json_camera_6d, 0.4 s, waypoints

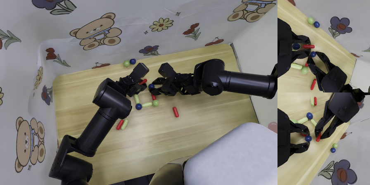R 68 -31 962, -57 0 82, 47 -82 33, 34. L 20 -51 950, 41 -17 90, 66 74 -16, 18. Camera 956, 0 -22 -98
{"right": {"position": [0.068, -0.031, 0.962], "rotation": [-0.673, -0.569, -0.472, 0.467, -0.822, 0.325], "gripper": 0.034}, "left": {"position": [0.020, -0.051, 0.950], "rotation": [0.633, -0.655, -0.413, 0.655, 0.737, -0.165], "gripper": 0.018}}

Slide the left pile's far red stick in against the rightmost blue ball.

{"right": {"position": [0.068, -0.031, 0.963], "rotation": [-0.673, -0.569, -0.472, 0.468, -0.822, 0.325], "gripper": 0.000}, "left": {"position": [0.023, -0.048, 0.966], "rotation": [0.633, -0.656, -0.410, 0.657, 0.736, -0.164], "gripper": 0.000}}
